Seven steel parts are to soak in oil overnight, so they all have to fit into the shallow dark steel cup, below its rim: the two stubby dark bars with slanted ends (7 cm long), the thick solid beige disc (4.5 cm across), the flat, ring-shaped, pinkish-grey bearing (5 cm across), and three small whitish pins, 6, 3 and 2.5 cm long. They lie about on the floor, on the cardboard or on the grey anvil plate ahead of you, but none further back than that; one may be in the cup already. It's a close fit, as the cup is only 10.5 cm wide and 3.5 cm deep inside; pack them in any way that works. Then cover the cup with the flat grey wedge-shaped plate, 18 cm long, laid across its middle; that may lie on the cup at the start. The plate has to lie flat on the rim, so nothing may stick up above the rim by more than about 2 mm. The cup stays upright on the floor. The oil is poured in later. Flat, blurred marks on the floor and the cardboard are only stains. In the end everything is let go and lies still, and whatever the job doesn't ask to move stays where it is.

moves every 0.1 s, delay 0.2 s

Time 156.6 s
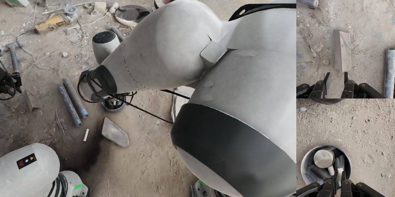C561 R470672346500600500596500472010e529535271 L358659343500600500586500551029e410519266

hold
hold
hold
hold
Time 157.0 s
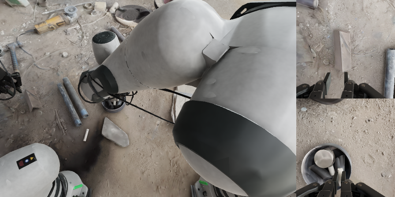C561 R470671346500600500596500472010e530535272 L358659343500600500586500551029e410519266

hold
hold
R501507500
R501513499500501500491
R501513500
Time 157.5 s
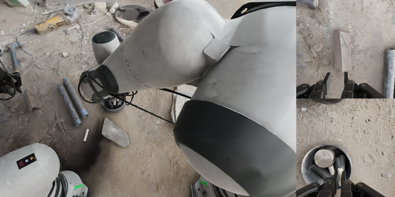C561 R470671346500600500596500472010e530535272 L358659343500600500586500551029e410519266

R499511500e486508494
R498508500e486508492
R498509500
R499506501
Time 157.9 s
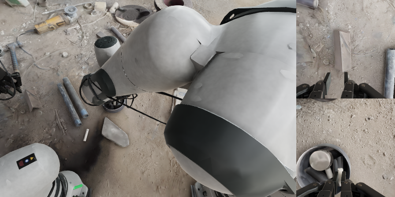C561 R470676345500600500596500471010e527537272 L358659343500600500586500551029e410519266

R500504503
R499505501
R498508500e489507495
R499508501e488508494
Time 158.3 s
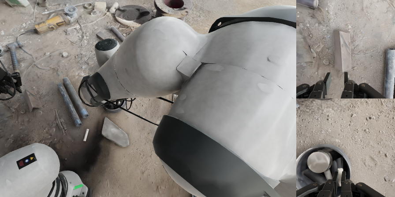C561 R470678345500600500596500471010e524538270 L358659343500600500586500551029e410519266

R498504501
hold
R500499502
hold
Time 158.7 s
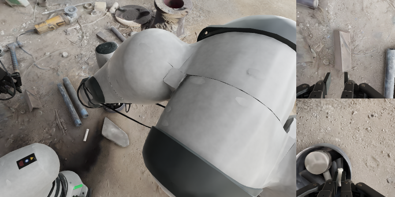C561 R470681345500600500596500472010e522540269 L358659343500600500586500551029e410519266

hold
hold
R500500500500500500514
R500500500500500500506
R500499500500500500506
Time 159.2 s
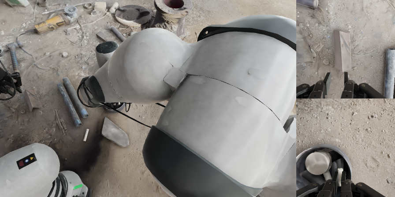C561 R470681345500600500596500471010e522540269 L358659343500600500586500551029e410519266

hold
R499476499
R498454497
R491455487497499500500
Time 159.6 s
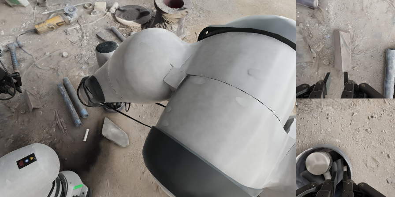C561 R470680346500600500596500472015e523539268 L358659343500600500586500551029e410519266

R487476479496498500500
R481501477496497500500
R477505475496497500500
R477503476495497501500
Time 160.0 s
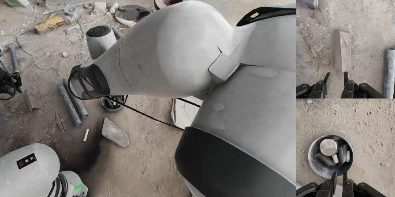C561 R466666340499600496597500474015e529534265 L358659343500600500586500551029e410519266

R478503477495497501500
R477504475495497501500
R478504476496496501500
R477503476496496501500e488508492
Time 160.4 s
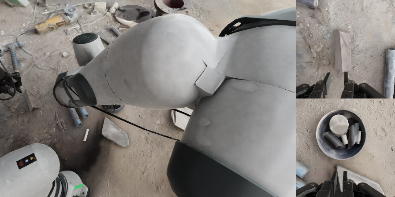C561 R456667329498599489598499479015e526535264 L358659343500600500586500551029e410519266

R478503475495497501500e487509491
R477504475495497501500
R478504477496497501500
R488502488497498500500
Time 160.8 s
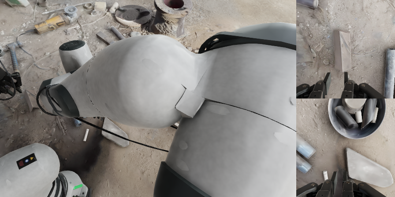C561 R447668318498598482599499484015e522538261 L358659343500600500586500551029e410519266

R488502489497498500500
R488502488497498500500
R485502484497498501500e490508491
R491502491e492506490
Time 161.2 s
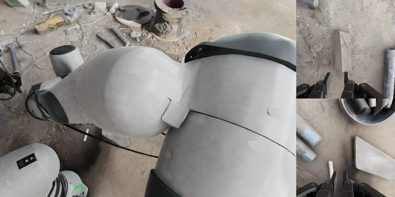C561 R441669311498597477599499488015e520540260 L358659343500600500586500551029e410519266

R494502495
R495501495499499500500
R493501493
R493502494498499500500
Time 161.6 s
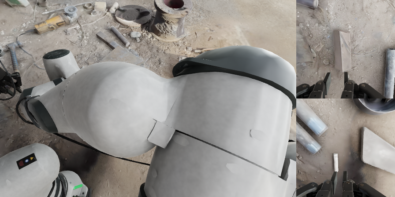C561 R437670307498597475599500490015e517542258 L358659343500600500586500551029e410519266

R495502496
R495501496e495505496
R495501495499500501500e495504494
R495502495
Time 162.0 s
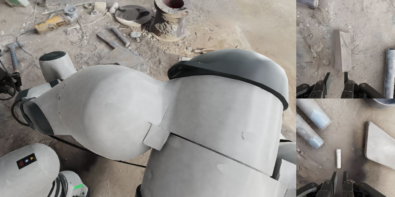C561 R435670304498596473600500491015e516543257 L358659343500600500586500551029e410519266

R498502499
hold
hold
hold
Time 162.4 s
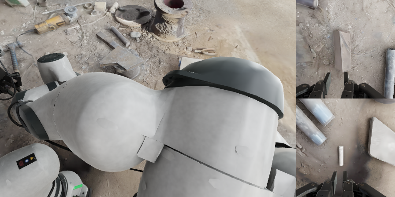C561 R433671302497596473600500491015e515544256 L358659343500600500586500551029e410519266

hold
R500508501500500499531
R499515501500500499531
R498521501500500500529
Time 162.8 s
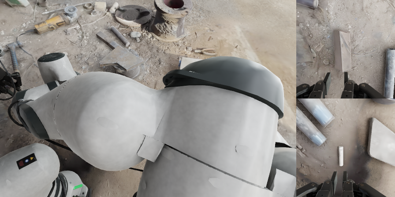C561 R433671303497596473600500491016e515545256 L358659343500600500586500551029e410519266

R496520501500501501519
R498517501500501501510
R498516501
R498514501e491511496
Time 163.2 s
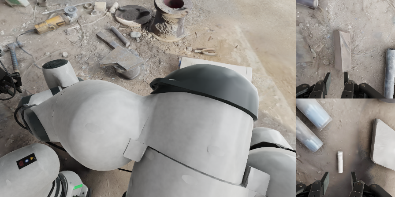C561 R433678303498596472600499490046e511549256 L358659343500600500586500551029e410519266

R498508501e493508494
R499505501
R500505499
R500507501
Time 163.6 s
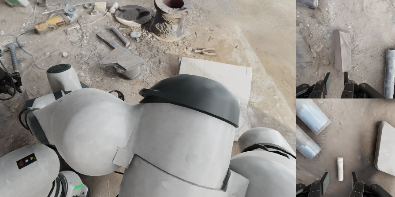C561 R433683303497596472600500490046e509552255 L358659343500600500586500551029e410519266

R500509501
R499505501e499502503 Le500500500
R499504500
R499502500e500500504 Le500500500
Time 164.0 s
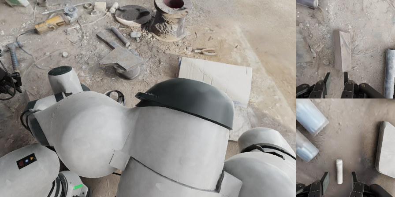C561 R433686303498596472600500490046e508553255 L358659343500600500586500551029e410519266

R500504500
R500503501
hold
hold
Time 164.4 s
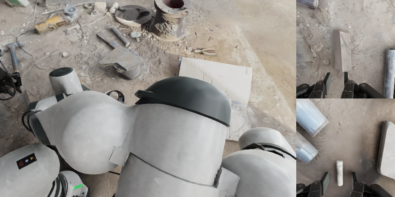C561 R433687303497596472600500490046e508554256 L358659343500600500586500551029e410519266

hold
hold
hold
hold
R500500500500500500460
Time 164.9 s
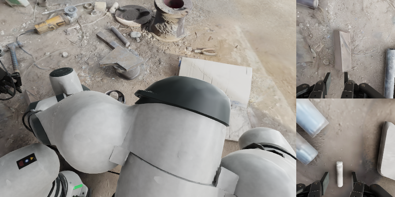C561 R433687303497596472600500490046e508554256 L358659343500600500586500551029e410519266

R500500500500500500460
R500500500500500500460
R500500500500500500466
R500500500500500500476
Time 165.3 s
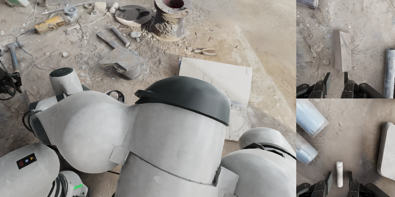C561 R433687303497596472600500490029e508554256 L358659343500600500586500551029e410519266

R500500500500500500485
R500500500500500500490
R500500500500500500490
R500500500500500500490
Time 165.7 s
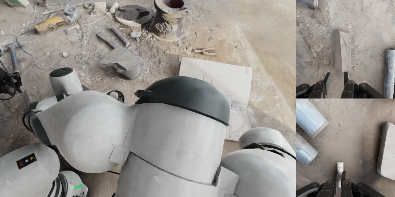C561 R433687303497596472600500490011e508553256 L358659343500600500586500551029e410519266

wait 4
R500478501
R501456502
R507454509499496499490
R513470515499491499490
R516496525500487499490
R515499527500486500490
